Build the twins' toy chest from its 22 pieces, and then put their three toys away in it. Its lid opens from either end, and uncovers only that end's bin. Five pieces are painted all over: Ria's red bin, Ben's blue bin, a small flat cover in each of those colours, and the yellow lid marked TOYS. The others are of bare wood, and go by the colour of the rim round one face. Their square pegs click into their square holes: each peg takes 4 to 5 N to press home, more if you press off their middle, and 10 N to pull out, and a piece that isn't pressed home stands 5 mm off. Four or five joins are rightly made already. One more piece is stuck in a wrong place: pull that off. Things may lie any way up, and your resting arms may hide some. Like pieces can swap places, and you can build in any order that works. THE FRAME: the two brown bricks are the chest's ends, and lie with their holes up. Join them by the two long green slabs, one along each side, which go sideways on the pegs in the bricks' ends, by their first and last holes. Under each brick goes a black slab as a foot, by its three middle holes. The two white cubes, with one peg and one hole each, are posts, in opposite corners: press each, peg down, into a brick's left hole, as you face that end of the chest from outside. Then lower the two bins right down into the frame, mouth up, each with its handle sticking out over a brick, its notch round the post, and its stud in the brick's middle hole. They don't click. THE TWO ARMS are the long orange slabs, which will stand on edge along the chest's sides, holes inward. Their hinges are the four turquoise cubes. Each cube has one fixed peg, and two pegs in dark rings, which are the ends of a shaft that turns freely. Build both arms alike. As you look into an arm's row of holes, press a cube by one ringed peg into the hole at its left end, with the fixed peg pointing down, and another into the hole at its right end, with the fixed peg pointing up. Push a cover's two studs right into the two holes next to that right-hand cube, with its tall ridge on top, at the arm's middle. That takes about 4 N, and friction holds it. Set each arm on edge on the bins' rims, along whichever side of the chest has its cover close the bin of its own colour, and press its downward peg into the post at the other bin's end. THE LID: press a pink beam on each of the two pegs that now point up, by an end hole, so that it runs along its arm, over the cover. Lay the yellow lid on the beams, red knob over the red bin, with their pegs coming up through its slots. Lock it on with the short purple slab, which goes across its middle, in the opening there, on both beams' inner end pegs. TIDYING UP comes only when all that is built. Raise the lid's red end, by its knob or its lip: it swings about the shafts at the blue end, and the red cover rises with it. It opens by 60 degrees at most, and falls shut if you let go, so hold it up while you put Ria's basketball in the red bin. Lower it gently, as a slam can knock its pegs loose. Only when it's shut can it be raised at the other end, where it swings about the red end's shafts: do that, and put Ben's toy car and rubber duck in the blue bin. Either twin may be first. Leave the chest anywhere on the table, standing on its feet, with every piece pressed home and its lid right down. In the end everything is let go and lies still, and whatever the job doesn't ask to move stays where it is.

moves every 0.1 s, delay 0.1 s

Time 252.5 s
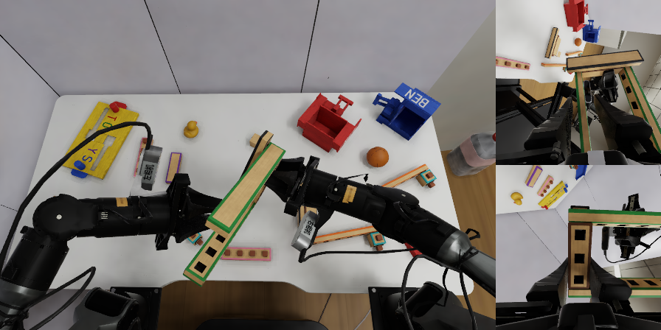C567 R499627307409509540462443427031 L483632287585550515539419543039

L513512502
L515515502
L513516502
L508511501499500501500
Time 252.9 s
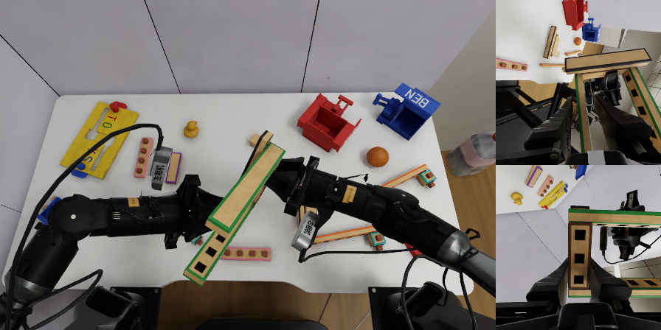C567 R499627307409509540462443427031 L487634287586549515540418542039

L507509501
L507508501
L507508501
L507509501
